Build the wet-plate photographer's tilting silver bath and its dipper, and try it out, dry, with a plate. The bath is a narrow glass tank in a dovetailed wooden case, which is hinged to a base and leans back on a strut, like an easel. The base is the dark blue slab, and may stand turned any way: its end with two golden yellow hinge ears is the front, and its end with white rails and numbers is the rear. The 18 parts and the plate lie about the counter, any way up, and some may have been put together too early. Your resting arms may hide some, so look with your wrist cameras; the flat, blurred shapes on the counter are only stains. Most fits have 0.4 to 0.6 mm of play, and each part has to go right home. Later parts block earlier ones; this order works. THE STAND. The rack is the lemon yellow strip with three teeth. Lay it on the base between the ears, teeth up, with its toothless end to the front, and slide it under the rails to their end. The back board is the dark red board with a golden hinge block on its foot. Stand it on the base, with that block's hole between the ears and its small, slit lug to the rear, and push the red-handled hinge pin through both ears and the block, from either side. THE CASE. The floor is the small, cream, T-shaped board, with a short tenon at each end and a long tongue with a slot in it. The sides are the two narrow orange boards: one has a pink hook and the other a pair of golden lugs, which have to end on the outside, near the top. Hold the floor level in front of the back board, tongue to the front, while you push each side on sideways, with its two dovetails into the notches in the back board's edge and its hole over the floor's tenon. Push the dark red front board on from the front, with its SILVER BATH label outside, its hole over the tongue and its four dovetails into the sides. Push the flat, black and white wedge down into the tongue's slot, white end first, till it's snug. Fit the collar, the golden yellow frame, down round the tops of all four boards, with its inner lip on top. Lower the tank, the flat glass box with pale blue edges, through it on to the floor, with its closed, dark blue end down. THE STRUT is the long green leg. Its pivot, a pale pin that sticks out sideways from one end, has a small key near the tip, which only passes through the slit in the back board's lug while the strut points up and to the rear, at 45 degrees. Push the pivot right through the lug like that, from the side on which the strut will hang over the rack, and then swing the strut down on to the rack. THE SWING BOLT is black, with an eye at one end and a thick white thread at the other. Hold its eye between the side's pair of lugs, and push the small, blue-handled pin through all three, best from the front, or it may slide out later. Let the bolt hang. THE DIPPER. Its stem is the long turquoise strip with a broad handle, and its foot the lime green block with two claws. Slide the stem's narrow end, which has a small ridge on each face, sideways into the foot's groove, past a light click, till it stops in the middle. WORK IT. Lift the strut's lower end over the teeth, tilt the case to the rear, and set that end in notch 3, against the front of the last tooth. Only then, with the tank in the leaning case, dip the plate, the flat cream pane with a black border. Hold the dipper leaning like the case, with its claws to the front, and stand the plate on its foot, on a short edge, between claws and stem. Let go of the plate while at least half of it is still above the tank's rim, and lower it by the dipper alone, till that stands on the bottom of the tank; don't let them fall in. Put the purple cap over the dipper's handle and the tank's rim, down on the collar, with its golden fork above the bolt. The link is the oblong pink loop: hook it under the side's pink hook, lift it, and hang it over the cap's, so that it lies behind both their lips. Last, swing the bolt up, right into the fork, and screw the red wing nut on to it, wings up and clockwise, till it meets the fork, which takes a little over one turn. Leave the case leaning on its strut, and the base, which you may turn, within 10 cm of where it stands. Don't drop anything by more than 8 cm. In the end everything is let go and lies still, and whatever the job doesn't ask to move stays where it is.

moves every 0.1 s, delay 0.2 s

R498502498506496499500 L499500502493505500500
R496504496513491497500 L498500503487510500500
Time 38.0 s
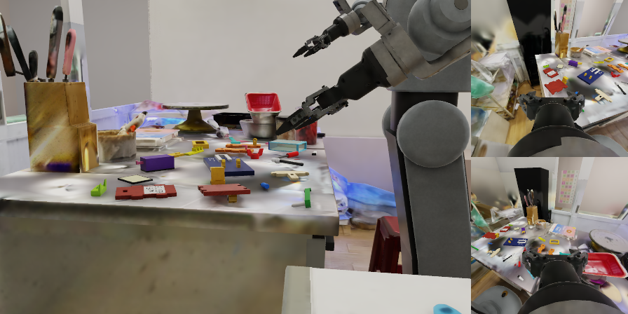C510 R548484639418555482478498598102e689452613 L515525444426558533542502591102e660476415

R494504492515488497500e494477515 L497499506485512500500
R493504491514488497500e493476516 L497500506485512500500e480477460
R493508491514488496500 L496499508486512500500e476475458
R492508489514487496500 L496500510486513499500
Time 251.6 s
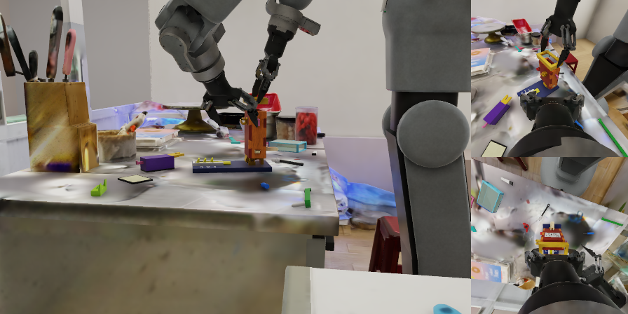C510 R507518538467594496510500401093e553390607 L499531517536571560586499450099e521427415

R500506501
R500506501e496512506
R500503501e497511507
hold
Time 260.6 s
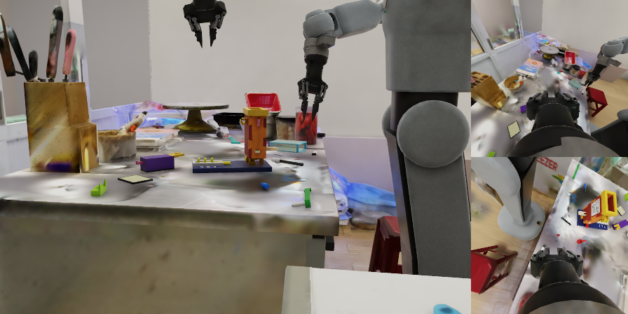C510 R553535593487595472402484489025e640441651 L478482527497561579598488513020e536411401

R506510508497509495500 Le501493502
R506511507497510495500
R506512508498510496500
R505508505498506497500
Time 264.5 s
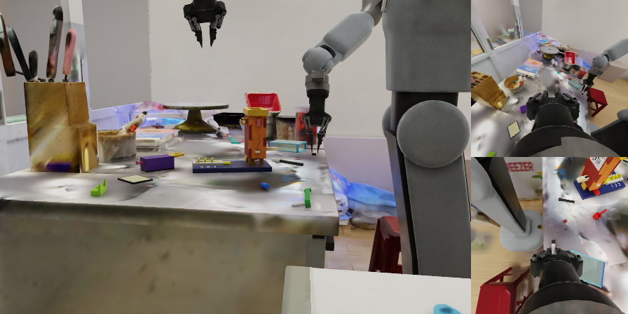C510 R559559596492594466403500523009e629435654 L478482527497561579598488513020e536409402

R500500500500500500491
R500500500500500500491
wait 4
R500492500
R500485500
R496472498
R496463497
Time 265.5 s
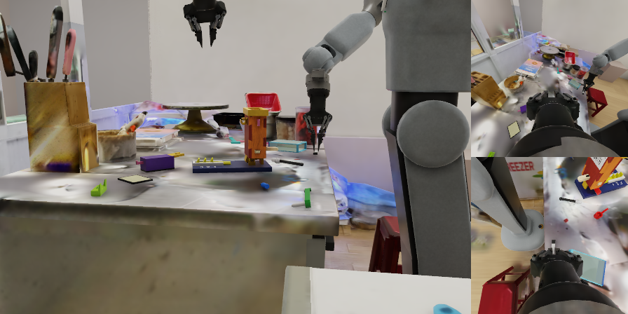C510 R560557596494594467403502523009e633437653 L478482527497561579598488513020e536409402

R485462490497499510491
R476466485494498517491
R471467479493498518491
R466467477494499518491
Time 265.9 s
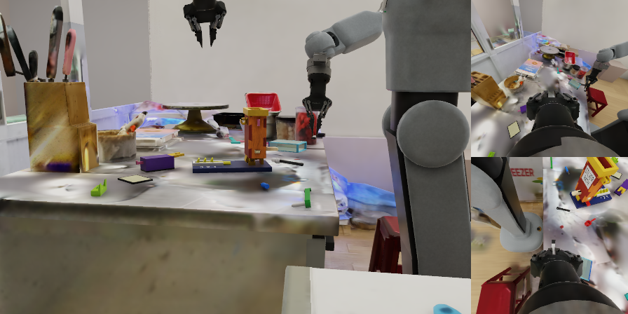C510 R556544593484591463403492521009e646444649 L478482527497561579598488513020e536409402

R462467474495498518491
R461469472495498517491
R466475475497498514491
R472480478498498511491
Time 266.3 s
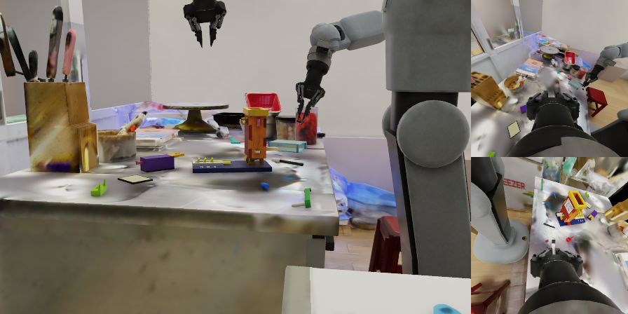C510 R541531584462581456407469522009e650448647 L478482527497561579598488513020e536409402

R475482480498498510491
R475483480498498510491
R474483479498499509491
R475484479498499509491
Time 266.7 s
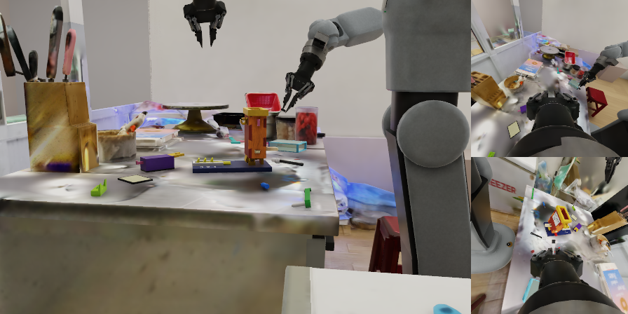C510 R527523575449572453414454522009e641443651 L478482527497561579598488513020e536409402

R476484480499498509491
R476485479499498509491
R476485479499499509491
R478488479499499508491
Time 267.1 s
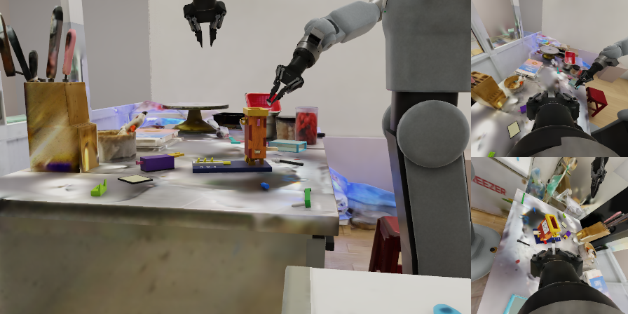C510 R517516569441564451420444523009e629434653 L478482527497561579598488513020e536409402

R476487478499498509491
R476487479499498509491
R475487481499500509491
R474487480499500510491
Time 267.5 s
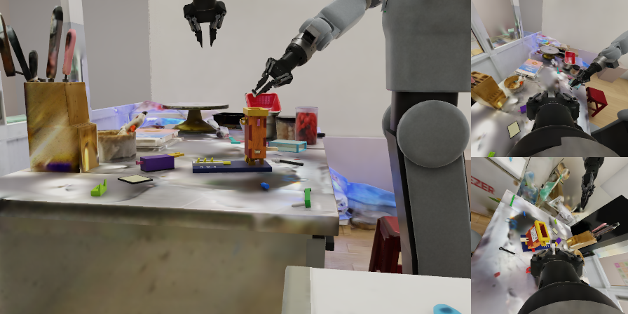C510 R505510560432554450430433524009e610425654 L478482527497561579598488513020e536409402

R475487479500499510491
R475487480500500510491
R473486480499501511491e466505493
R475487480499500511491e467508492
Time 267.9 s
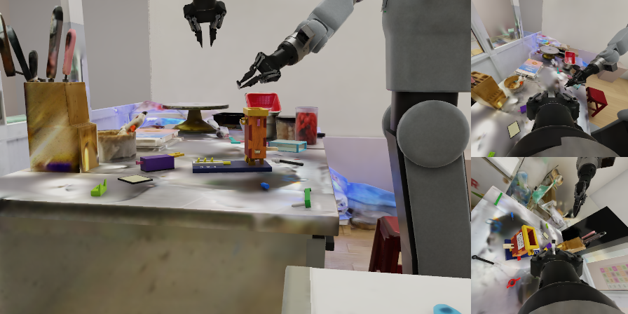C510 R495504554425544450439424525009e597423652 L478482527497561579598488513020e536409402

R475486480499500512491
R476486481499501512491
R481489483499501511491
R490494489500500506491
